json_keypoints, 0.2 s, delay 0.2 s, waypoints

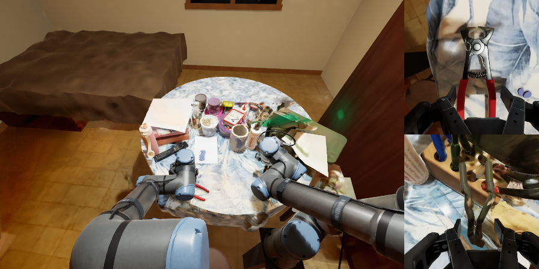R 382 -279 81, 27 -32 -91, -47 -87 16, 58. L 268 149 18, 1 0 -100, 91 -42 1, 74. Camera -125 64 937, 64 3 -77, 3 -100 -2
{"right": {"points": [349.2, -241.2, 190.1, 400.1, -245.3, 74.7, 363.9, -313.0, 87.4]}, "left": {"points": [266.8, 149.0, 138.1, 310.5, 128.7, 18.5, 225.0, 168.6, 17.7]}}

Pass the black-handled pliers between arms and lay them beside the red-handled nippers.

{"right": {"points": [352.4, -248.4, 188.5, 402.2, -247.6, 72.6, 366.8, -316.1, 83.0]}, "left": {"points": [266.7, 149.2, 142.5, 310.1, 128.4, 22.9, 225.3, 168.9, 22.0]}}
